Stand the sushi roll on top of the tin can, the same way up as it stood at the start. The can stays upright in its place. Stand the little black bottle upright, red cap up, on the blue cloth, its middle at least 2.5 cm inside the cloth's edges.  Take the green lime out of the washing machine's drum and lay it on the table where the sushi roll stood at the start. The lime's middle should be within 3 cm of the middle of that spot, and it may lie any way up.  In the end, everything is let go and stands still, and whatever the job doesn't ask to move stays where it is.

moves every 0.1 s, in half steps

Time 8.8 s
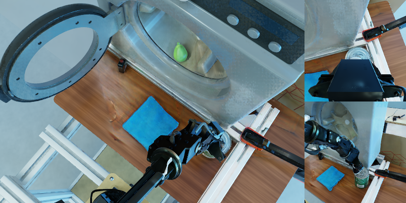C575 R535663273542589520442509581027

R530508495502508498490
R520504498
R510508501
R506512501
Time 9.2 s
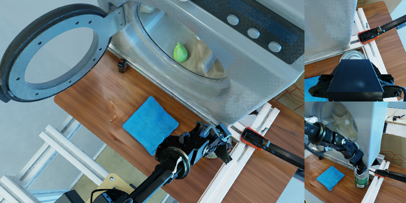C575 R538665273543588519443510582027

R502514502
R502514502
R500516502
R500516502
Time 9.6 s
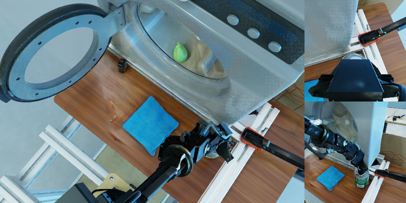C575 R539667274544587520444510582027

R500510500
R498504500
hold
hold
